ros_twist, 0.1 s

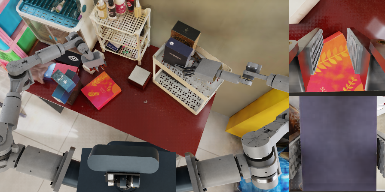R 510 -206 309, 47 80 -38, -86 51 1, 61. L 558 239 93, 16 -5 -99, 29 -95 10, 28. Camera -40 -48 1334, 33 1 -94, 4 -100 0

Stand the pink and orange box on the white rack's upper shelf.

right_twist: {linear: {x: 0.003, y: -0.020, z: 0.016}, angular: {x: 0.00, y: 0.00, z: 0.00}}
right_gripper: {position: 0.063}
left_twist: {linear: {x: 0.000, y: 0.000, z: 0.000}, angular: {x: 0.00, y: 0.00, z: 0.00}}
left_gripper: {position: 0.030}
